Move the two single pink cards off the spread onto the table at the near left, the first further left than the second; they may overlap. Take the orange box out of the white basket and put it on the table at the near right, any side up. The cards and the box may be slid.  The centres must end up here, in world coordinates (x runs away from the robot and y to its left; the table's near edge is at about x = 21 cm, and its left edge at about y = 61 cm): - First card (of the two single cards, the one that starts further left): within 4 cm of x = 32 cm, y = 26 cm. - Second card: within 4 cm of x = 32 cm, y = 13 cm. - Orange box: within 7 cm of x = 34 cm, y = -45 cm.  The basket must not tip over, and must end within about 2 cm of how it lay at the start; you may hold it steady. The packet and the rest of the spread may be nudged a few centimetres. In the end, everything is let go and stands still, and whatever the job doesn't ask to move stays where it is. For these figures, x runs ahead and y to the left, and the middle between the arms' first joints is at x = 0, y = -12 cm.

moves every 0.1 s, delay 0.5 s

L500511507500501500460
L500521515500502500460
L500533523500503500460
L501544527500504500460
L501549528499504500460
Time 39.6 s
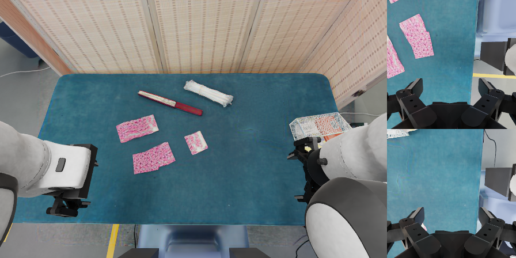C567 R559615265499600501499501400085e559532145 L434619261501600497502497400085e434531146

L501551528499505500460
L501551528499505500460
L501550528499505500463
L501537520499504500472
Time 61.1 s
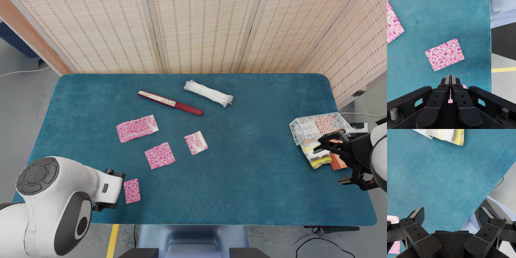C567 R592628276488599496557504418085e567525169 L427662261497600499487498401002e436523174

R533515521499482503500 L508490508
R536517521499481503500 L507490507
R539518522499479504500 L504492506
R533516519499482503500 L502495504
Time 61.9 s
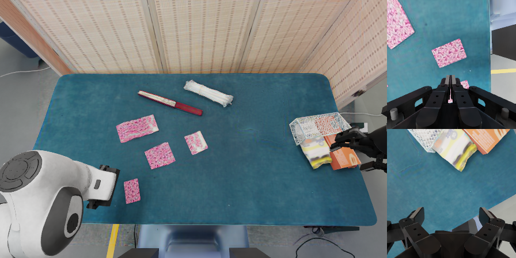C567 R613635283487599491584506446085e570525191 L428657263500600500488500401002e438524169

R541518516497479505500
R536515514497482504500
R538517515497481504500
R539519517497480505500
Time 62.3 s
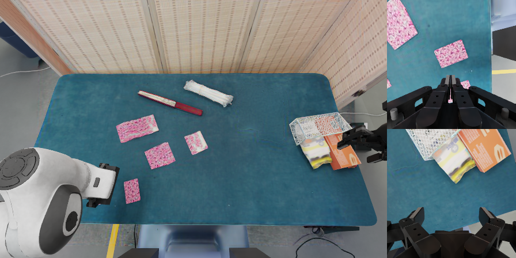C567 R621639287487599489591508460085e570527202 L429657263500600500488500401002e438524169

R533517516497482505500
R534523517497481505500
R534527518498479505500
R526524515498483505500
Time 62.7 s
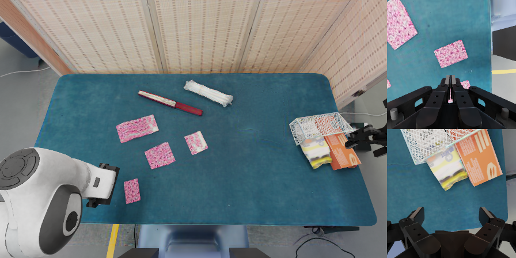C567 R633644290488598485598509480085e572532216 L429657263500600500488500401002e438524169

R525530515498483506500
R524534516498481506500
R521538516498483506500
R517539515498487505500
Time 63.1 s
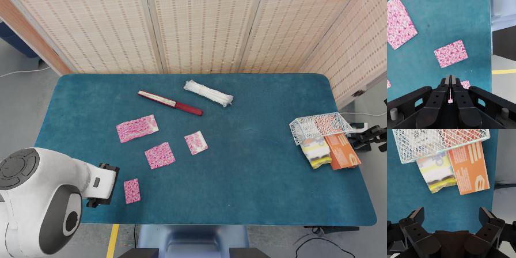C567 R642648293489598482599511497085e575537224 L429657263500600500488500401002e438524169

R513536513499491504500
R509526511500495503500
R507521510501497502500
R506518510
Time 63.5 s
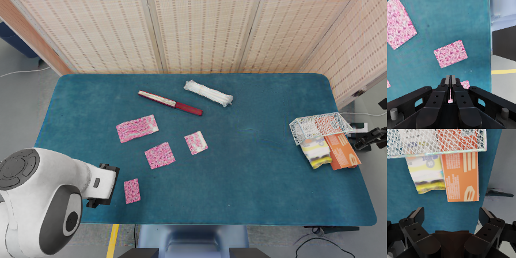C567 R649656296489597478598514514085e579544232 L429657263500600500488500401002e438524169

R506517510
R506517509
R506517509
R506517509
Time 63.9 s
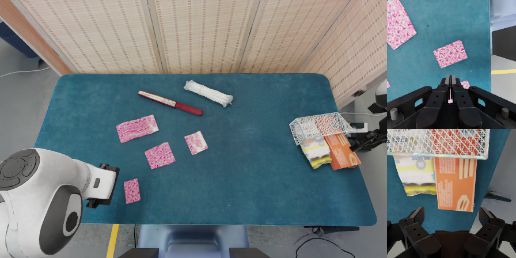C567 R651665298489596475597517520085e582550238 L429657263500600500488500401002e438524169

R505517509
R505517508
R505514508
R505511507
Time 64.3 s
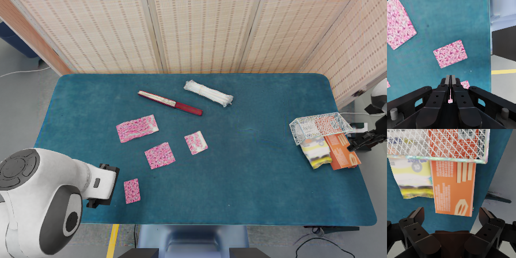C567 R651668298489596475596517520085e583552240 L429657263500600500488500401002e438524169

R504508507
R504506507
R504506507
R503505505
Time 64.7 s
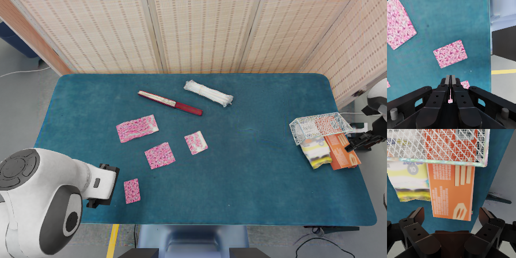C567 R652671299489596475596517520085e584554241 L429657263500600500488500401002e438524169

R503505503
R501503502
hold
hold
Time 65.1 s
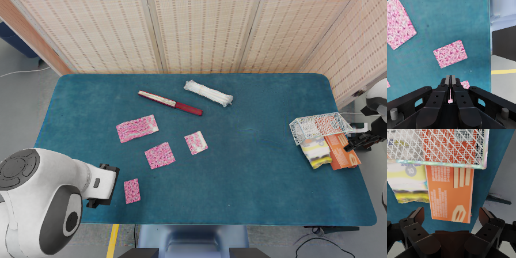C567 R652671300488596476596517521085e584555241 L429657263500600500488500401002e438524169

hold
hold
R499499499
R499499498
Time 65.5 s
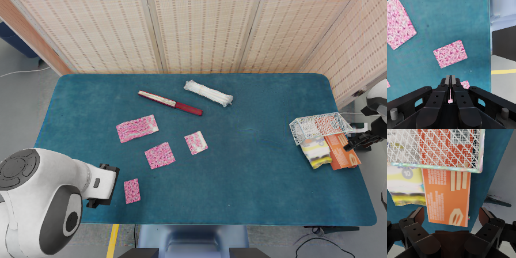C567 R653673301488596477596517521085e585556242 L429657263500600500488500401002e438524169

R499499498
R499499498
R499499498
R499499498
R496507499
R493515499499499500500
R493520499
R495523499
R498522499
R499520499
R500515500
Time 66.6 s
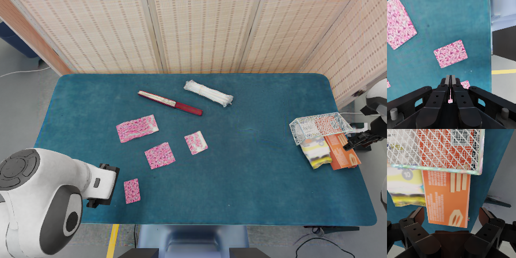C567 R653673301488596477596517522085e585556242 L429657263500600500488500401002e438524169

R499511500
R499506500
R498504500
R496503500
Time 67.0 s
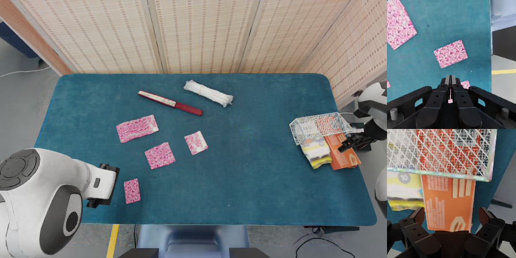C567 R651679301488596476596518522085e585558243 L429657263500600500488500401002e438524169

R495503499
R493503498
R492502498501500498500
R491502498502500496500
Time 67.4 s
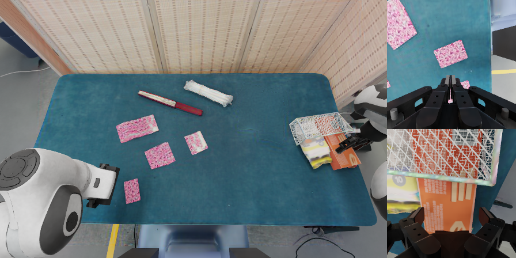C567 R651681301488596475596517522085e586559244 L429657263500600500488500401002e438524169

R491502497502500494500
R490501496502501493500
R491500495501502492500
R492499494500502491500
R493500494500502490500
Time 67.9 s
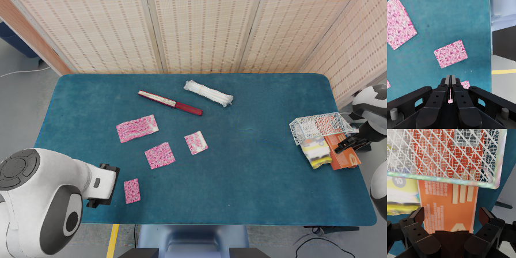C567 R651682301489597476596516523085e585559244 L429657263500600500488500401002e438524169

R493500493500502491500
R493500494500502491500
R494498493499502493500
R494497493499502494500
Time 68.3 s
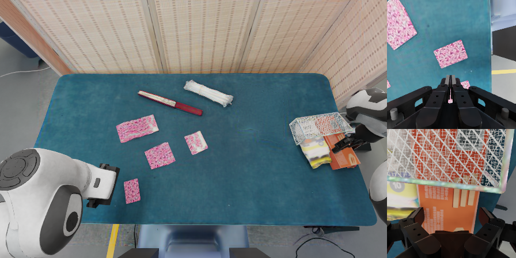C567 R650683302495598480597510523085e582557244 L429657263500600500488500401002e438524169

R495497494498501495500
R496497493498501496500
R497498493498501496500
R497498493498501497500
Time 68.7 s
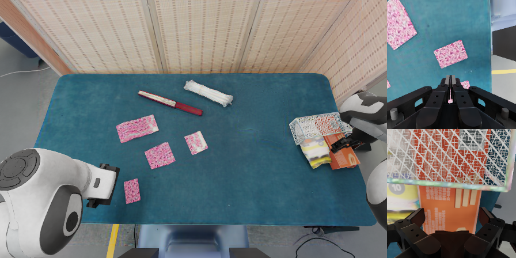C567 R649683302500598481597504523085e580555243 L429657263500600500488500401002e438524169

R497499493498501497500
R497499493498500498500
R498500494
R499499496
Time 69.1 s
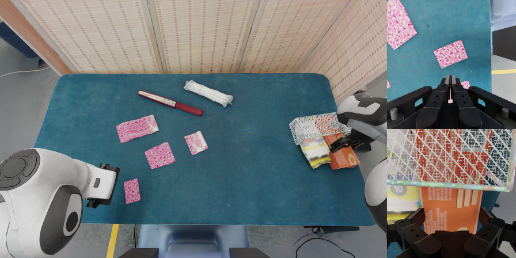C567 R649683302502598481597502522085e579555243 L429657263500600500488500401002e438524169

R501499498
R501498500
R502498501
R502498502
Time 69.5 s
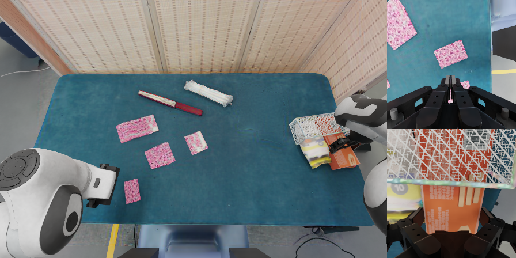C567 R648683301504598480598501522085e578554243 L429657263500600500488500401002e438524169

R502498502
R501499502
R501499502
R501499502
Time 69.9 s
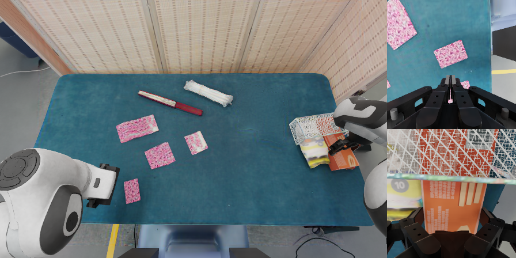C567 R647683300504598480598500522085e578553243 L429657263500600500488500401002e438524169

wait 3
R501500501500500500475
R501500501500500500475
R501498499500500500478
R501497495500500500483
R502496489500500500483
R503495483500501500483
R504496471
